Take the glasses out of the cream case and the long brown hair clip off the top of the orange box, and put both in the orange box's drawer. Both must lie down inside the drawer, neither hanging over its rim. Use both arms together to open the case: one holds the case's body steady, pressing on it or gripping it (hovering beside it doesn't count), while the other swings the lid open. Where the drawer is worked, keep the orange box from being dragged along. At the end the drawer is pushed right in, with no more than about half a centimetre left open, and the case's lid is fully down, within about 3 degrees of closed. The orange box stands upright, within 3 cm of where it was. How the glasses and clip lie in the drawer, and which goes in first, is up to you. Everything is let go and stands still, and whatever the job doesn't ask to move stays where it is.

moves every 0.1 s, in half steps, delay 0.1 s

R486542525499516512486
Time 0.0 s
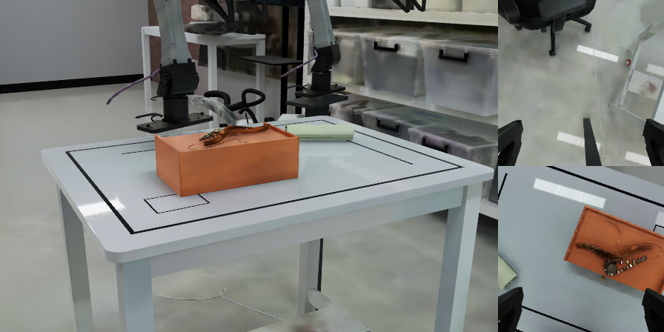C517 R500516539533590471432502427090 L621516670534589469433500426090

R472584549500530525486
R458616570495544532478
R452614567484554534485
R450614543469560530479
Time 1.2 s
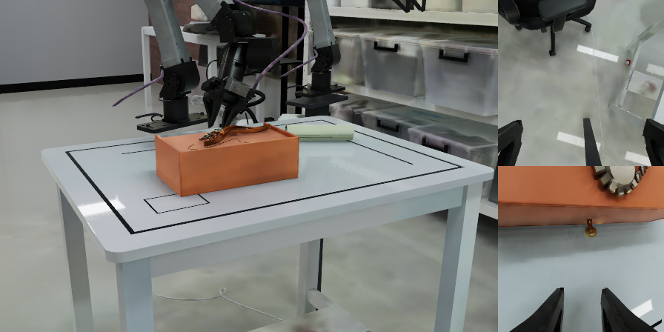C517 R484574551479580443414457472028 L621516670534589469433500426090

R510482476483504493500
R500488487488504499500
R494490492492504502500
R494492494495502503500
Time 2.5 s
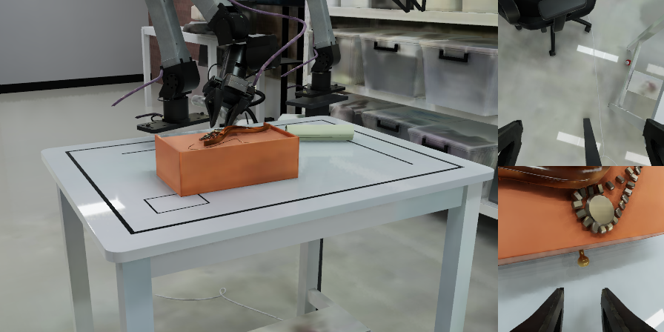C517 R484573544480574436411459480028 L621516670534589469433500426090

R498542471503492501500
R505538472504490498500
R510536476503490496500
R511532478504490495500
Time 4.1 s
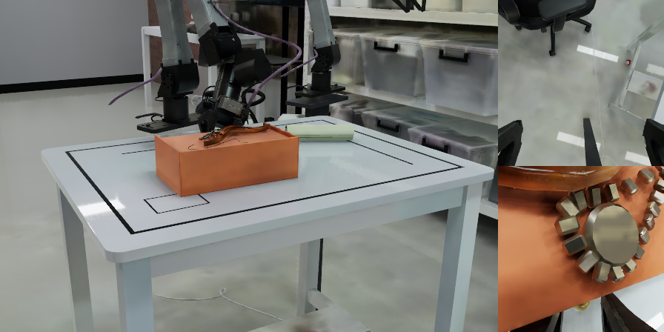C517 R481582536480575437412458478028 L621516670534589469433500426090

hold
hold
hold
R498500501500500500480
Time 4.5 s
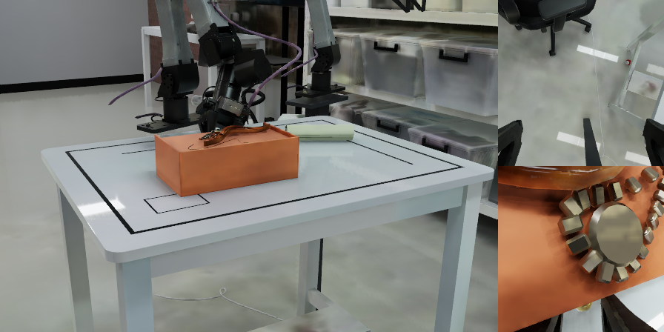C517 R482582536481575437412459478028 L621516670534589469433500426090

R498500501500500500480
R498500501500500500491
R498500501500500500495
R498500501500500500495
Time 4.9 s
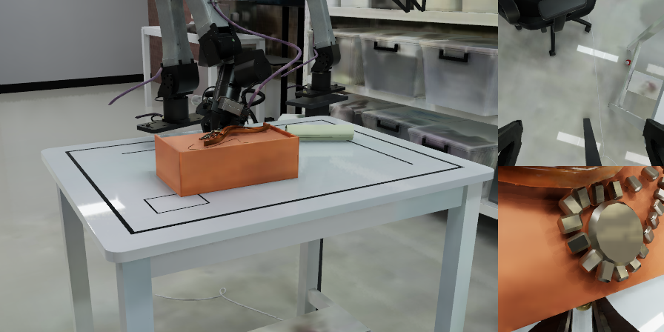C517 R481582536481575437412459478014 L621516670534589469433500426090

R498500501500500500495
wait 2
R496504509
R492510515
R482508535
R473508551
R465506566
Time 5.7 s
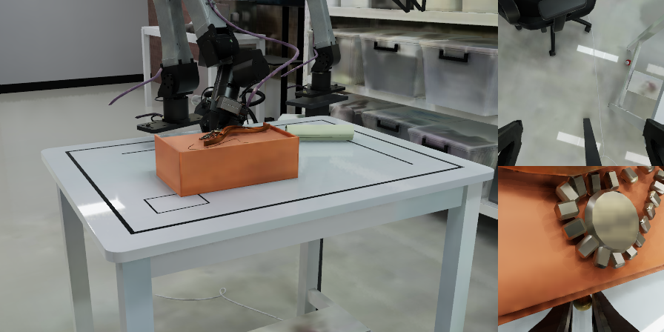C517 R480582538482574435411459478014 L621516670534589469433500426090

R463506570506502503490
R464504572506502503490
R465504571506502503490
R463502570506502503490
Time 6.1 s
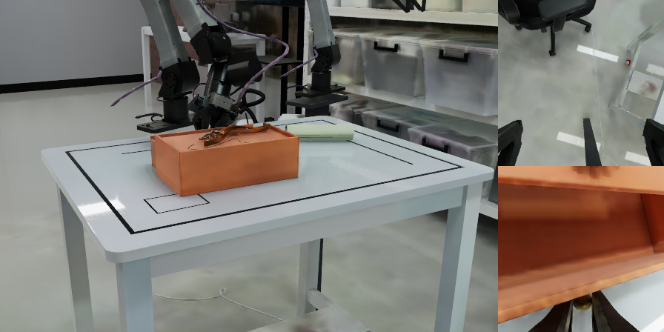C517 R476582548482574435411459478014 L621516670534589469433500426090

R462502568506504503490
R467500549506506503490
R475500529505506504490
R483500516505506504490
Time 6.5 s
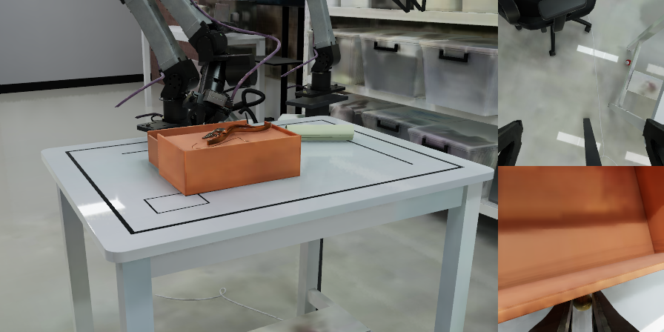C517 R473582556484574434412460476014 L621516670534589469433500426090

R487500509504506503490
R487500509504506503490
R489500508504506503490
R488500507504506503490
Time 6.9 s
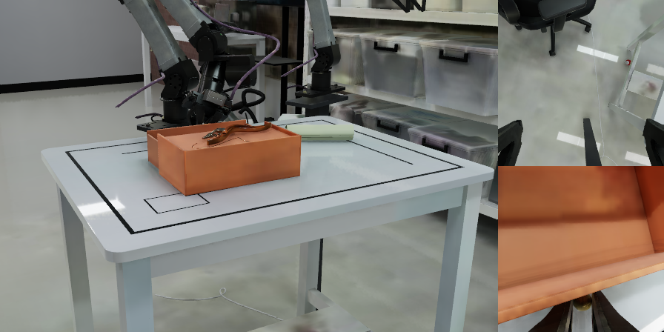C517 R472582557484574435412460477014 L621516670534589469433500426090

R489500506504506503490
R491500505
R495500503
R496498502
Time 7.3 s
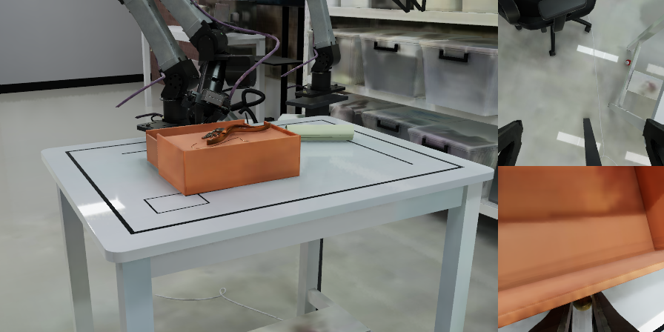C517 R472582558483575436411460478014 L621516670534589469433500426090

hold
hold
hold
hold
